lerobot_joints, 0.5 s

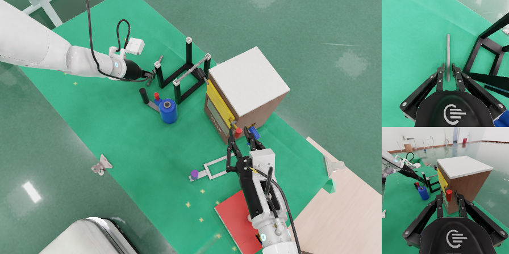R joints 57 -56 -23 66 -75 -53 13, 552 -35 249, 54 77 -34, 82 -57 0, 35. L joints -101 63 160 -57 -1 -9 -83, 564 395 23, 51 10 -85, 43 -89 16, 23. Camera 307 -105 895, 24 25 -94, 72 -69 0
{"right_j1.pos": 56.7, "right_j2.pos": -55.8, "right_j3.pos": -23.3, "right_j4.pos": 66.4, "right_j5.pos": -74.9, "right_j6.pos": -53.4, "right_j7.pos": 13.2, "right_grip.pos": 35, "left_j1.pos": -101.4, "left_j2.pos": 62.6, "left_j3.pos": 159.7, "left_j4.pos": -56.8, "left_j5.pos": -1.2, "left_j6.pos": -8.8, "left_j7.pos": -83.0, "left_grip.pos": 24}

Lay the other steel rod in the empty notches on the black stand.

{"right_j1.pos": 56.7, "right_j2.pos": -55.8, "right_j3.pos": -23.3, "right_j4.pos": 66.4, "right_j5.pos": -74.9, "right_j6.pos": -53.4, "right_j7.pos": 13.2, "right_grip.pos": 36, "left_j1.pos": -100.3, "left_j2.pos": 62.3, "left_j3.pos": 158.3, "left_j4.pos": -55.2, "left_j5.pos": -0.5, "left_j6.pos": -7.7, "left_j7.pos": -82.8, "left_grip.pos": 0}
